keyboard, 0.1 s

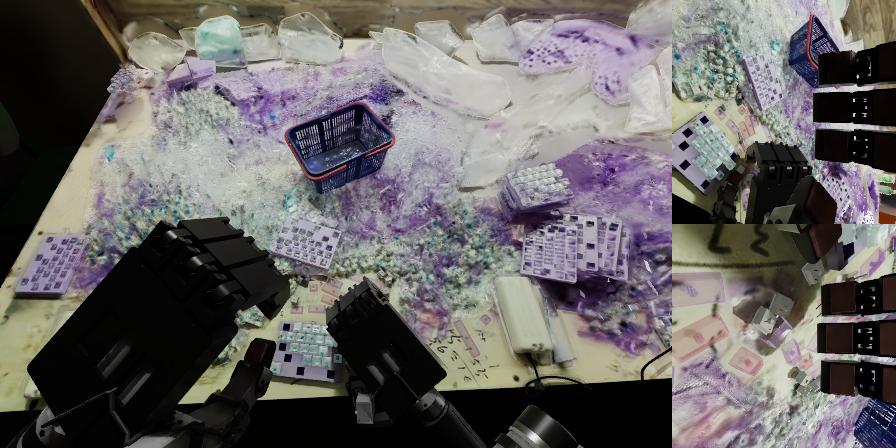R 45 598 123, -84 53 15, 11 -11 99, 34, tips -22 92 161, -33 125 154, -39 146 131, -36 165 104. L -71 344 83, 97 22 -6, -7 4 -100, 31, tips -20 -100 155, -34 -130 148, -40 -149 123, -38 -168 97. Camera 619, 1 85 53, 100 -2 0

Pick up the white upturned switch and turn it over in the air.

R> f1 w1 x1 L> x1
